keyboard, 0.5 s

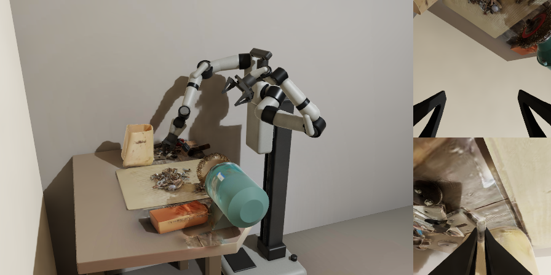R -226 764 1832, -40 91 7, -19 0 -98, 8. L 104 387 1574, -75 61 -26, 59 44 -68, 89. Camera 806, 0 34 94, 100 0 0

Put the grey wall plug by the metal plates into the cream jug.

R> a12 r95 w3 k5 e10 l5 x8
